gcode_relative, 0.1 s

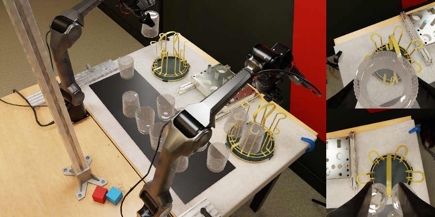R 482 -270 281, 45 4 -89, -15 -98 -12, 37. L 447 356 284, 58 -20 -79, -35 -94 -2, 71. Camera -220 -611 969, 41 54 -74, 79 -61 0

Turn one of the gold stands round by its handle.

T1 G91 G1 X0.0 Y0.0 Z0.0 A-0.1 B-0.1 C0.1 S35.7
T2 G91 G1 X-0.2 Y0.0 Z-0.7 A0.1 B0.1 C0.0 S29.6
